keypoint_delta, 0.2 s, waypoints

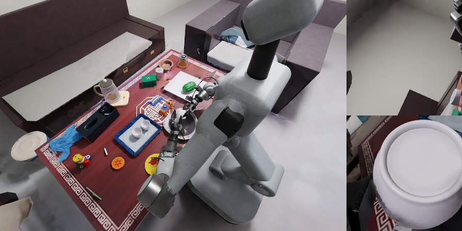R 58 888 601, -71 27 -65, -39 61 69, 67. L 31 776 549, 17 -28 94, 42 89 19, 95. Camera 1035, 0 83 56, 100 0 0

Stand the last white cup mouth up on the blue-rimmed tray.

R501495514496470507500470477 L512511499501511499491505505
